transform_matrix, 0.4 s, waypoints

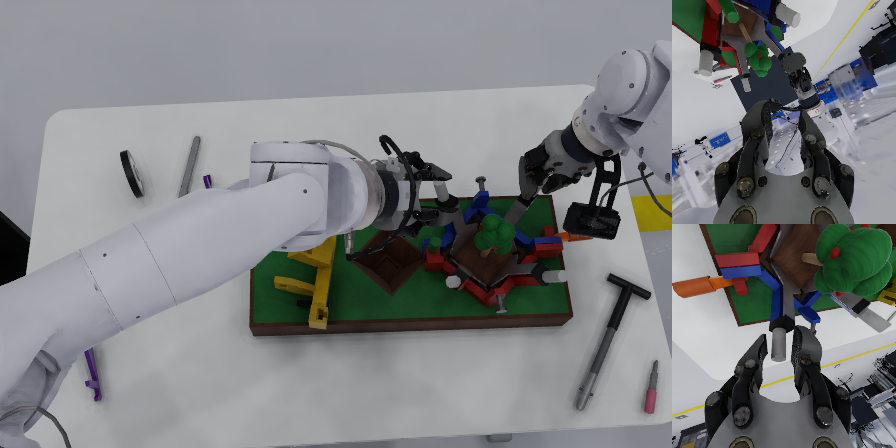R 556 -244 149, -4 31 -95, 5 95 30, 30. L 489 -81 278, 26 -74 -62, 89 -6 45, 34. Camera 139 72 1019, 39 -2 -92, -6 -100 0
right matrix: -0.998 0.054 -0.035 0.556 0.041 0.951 0.306 -0.244 0.050 0.304 -0.951 0.149; gripper: 0.030
left matrix: 0.374 0.889 0.263 0.489 0.672 -0.065 -0.737 -0.081 -0.639 0.452 -0.622 0.278; gripper: 0.034

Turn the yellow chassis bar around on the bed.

right matrix: -0.998 0.055 -0.035 0.556 0.042 0.952 0.305 -0.248 0.050 0.302 -0.952 0.161; gripper: 0.031
left matrix: 0.427 0.875 0.229 0.485 0.670 -0.136 -0.730 -0.073 -0.608 0.465 -0.644 0.273; gripper: 0.046
